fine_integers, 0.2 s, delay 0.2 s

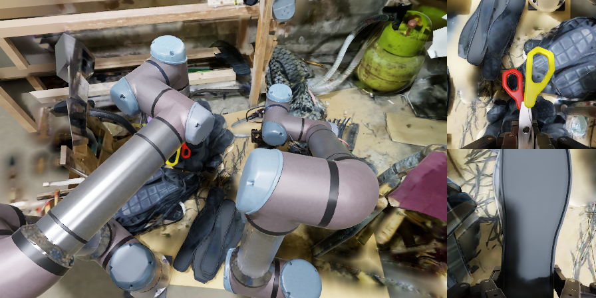R 510 -157 73, -2 -2 -100, 5 100 -2, 63. L 390 146 308, -1 0 -100, 0 100 0, 17. Camera -90 -10 1001, 53 3 -85, 8 -100 2
50978,-15737,7277,-776,-31163,286,6291,38965,14550,30844,-29,-31350,-41,1740

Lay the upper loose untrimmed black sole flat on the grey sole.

54486,-17454,4742,-569,-31183,276,2290,38966,14577,30860,-34,-31353,-45,0
